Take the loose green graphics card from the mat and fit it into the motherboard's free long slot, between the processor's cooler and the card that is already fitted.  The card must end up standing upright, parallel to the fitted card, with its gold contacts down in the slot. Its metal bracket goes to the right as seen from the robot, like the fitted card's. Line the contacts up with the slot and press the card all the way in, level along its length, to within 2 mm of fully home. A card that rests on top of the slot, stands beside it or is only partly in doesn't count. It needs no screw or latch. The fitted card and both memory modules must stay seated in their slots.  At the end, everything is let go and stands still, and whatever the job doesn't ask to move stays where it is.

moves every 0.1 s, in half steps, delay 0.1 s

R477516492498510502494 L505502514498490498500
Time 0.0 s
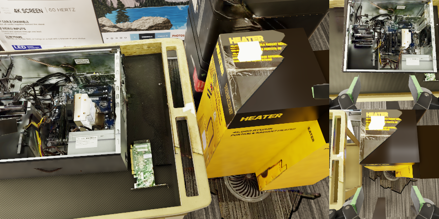C564 R593642331497588548599498511087e592599180 L411643310496588548600499510088e445600164

R453532484496520506494 L510506529496482496500
R430548477493528508494 L513508545492474493500
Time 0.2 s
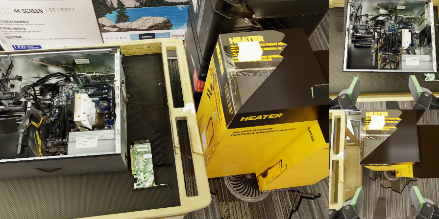C564 R592643331497588547600498509084e591599180 L411643310496588548599499511088e445599164

R442538477494524506500 L511506543494478494500
R440538475496524506495 L508504551492476493492
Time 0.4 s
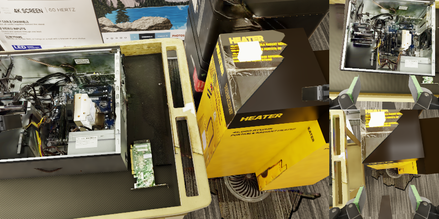C564 R587647329499589545600500503081e590599180 L413644312494588546599498517088e445598166

R438538473495528508495 L506500555493472491492
R428544468495532510495 L508500559493468491492
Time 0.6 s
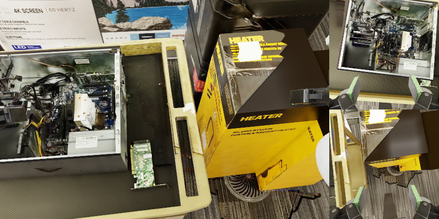C564 R583650328501590543600501497078e589599180 L414645315493589544597497522084e446594169

R444534474498524506500 L506498551494474494500
R442536472498524506494 L506498553492474493500
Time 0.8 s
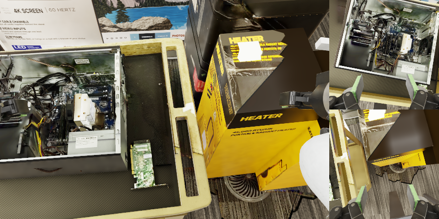C564 R578653327502591541599502489076e587599180 L414646318491590542596495529080e447591173

R436538469495528508494 L508498555493472491500
R424544466495532510494 L512498559493470491500
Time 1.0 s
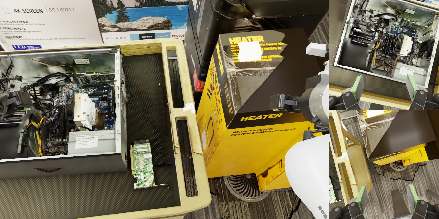C564 R574656325504592540599503484073e586599180 L415646320490591540594495535080e448588177

R438534471495524508500 L508498551494476494500
R438538469495524508494 L508500553495476492492
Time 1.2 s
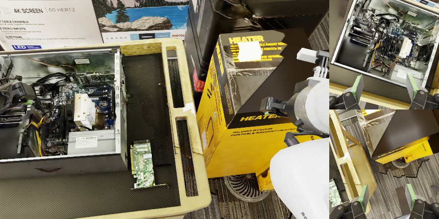C564 R569659323506592539597504476070e585599180 L416646323489592538591494541080e448586182

R434542469493526510495 L510500555495474492492
R424550466491530509495 L512500559495470490492
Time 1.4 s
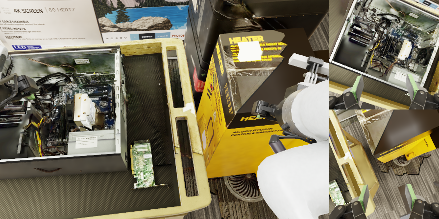C564 R565662322506592538595505471067e584600180 L417647326488593536588493546076e449583186

R438540473491524507500 L510498549495476492500
R434544475491524507494 L510500553495474492500
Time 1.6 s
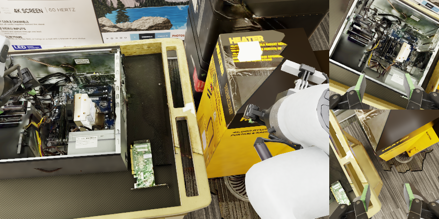C564 R560665320507593537593507464064e584600179 L418647329487593534585492552072e449581190

R430548475489528509494 L512500553493472489500
R418554472487530511494 L514500557493468489500
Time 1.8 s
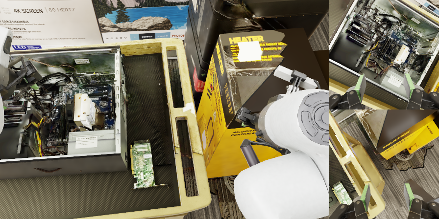C564 R557668318508593535591508458062e583600180 L418648332487594532581492557072e449579194

R434542477489524509500 L512500547493476491500
R427542478489524509495 L512500547491476491492
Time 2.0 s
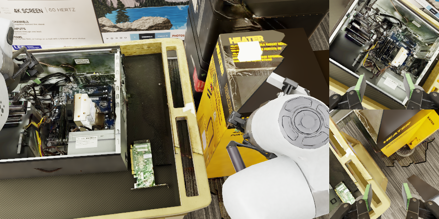C564 R552672316509594533587508451058e582599181 L419648335486594530577491563072e449578198

R421542480489526511495 L512500549491474489492
R409548477489530511495e469462544 L514500553491470489493
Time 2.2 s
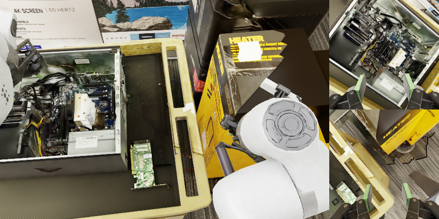C564 R548675314510595530584509446056e581597182 L420649338486595528573491567068e449576202

R423538484491522509500e471468538 L513498545493476491500
R423540486491524509494 L512500547493476491496
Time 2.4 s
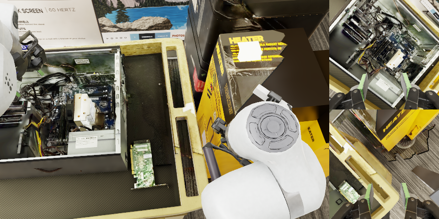C564 R543678312510596528580509440053e580596184 L421649341486596526568490572064e449575206

R423542486489528509494 L512502549491472491500
R417548486489532511494 L514502553491470491500
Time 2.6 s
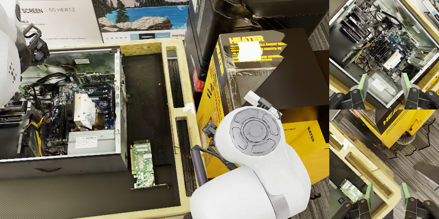C564 R538681310510596526576509436051e578595185 L422650344487596524564490576062e448574210

R432538493491526507500 L509500545490476493500
R428540493489526509495 L508500547490476493500
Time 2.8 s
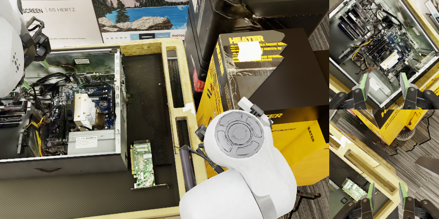C564 R533684308510597524571509431047e576593187 L424650347488597521558490581059e447574215

R425544490489528511495 L506500549490474493500
R415550485489532511495 L506500555490470493500
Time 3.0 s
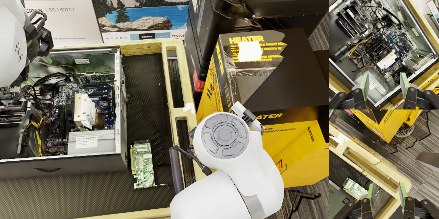C564 R529687307510597521567509426045e574591190 L425651350489598519553490584059e446573219

R431540489489526509500 L503498544492476495500
R427542488489526509495 L504500548490476495492
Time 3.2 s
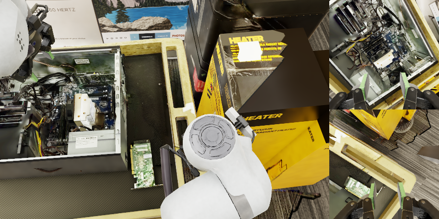C564 R525691305510598519562509422042e572590192 L426651353490598517547490588059e445573223

R425546486489530511495 L504500550490472495492
R417554484489534513495 L508500555490470495492
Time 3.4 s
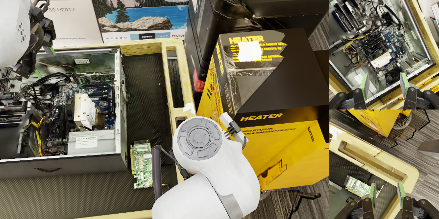C564 R520694304510598517557509418040e570588195 L427652355491599515542490590056e443573227

R415564482487536513500 L509502561488466495500
R415570482485536513500 L511504565488466493500
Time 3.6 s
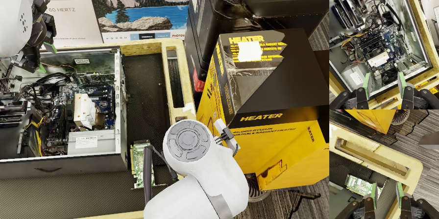C564 R516698302509598515550509414037e567587199 L428652358492599512534491594052e441573231

R419566484485534513500 L509504565488466493500
R425572486485534515495 L509504569489466491492
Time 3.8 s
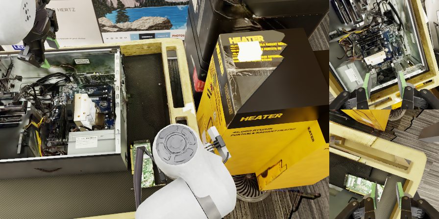C564 R511703300509599513542508410037e563585203 L429653362493599509526493596052e439573237

R433574487485534515495 L509502567488466493492
R443572488485532515495 L509502563490468493493
